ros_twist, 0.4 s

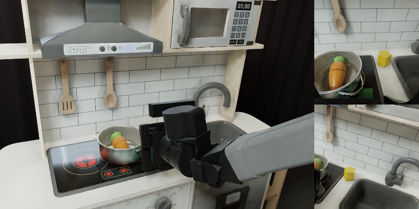R 378 88 29, 95 -9 -29, -9 -100 1, 63. Camera -114 342 402, 82 -41 -39, -43 -90 6

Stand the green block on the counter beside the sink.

twist: {linear: {x: 0.000, y: -0.001, z: -0.001}, angular: {x: 0.00, y: 0.00, z: 0.00}}
gripper: {position: 0.060}
